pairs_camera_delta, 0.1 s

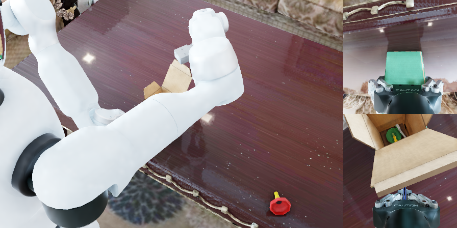R 98 -55 1326, 0 62 78, -43 -70 57, 7. L -27 19 1282, 57 -10 82, -72 -53 44, 89. Camera 1064, 0 -63 -78

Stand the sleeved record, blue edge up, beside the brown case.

R: position x=+0 y=-2 z=-2 grip=-7 | L: rotation rx=+0.0 ry=+0.1 rz=+0.1 grip=-41
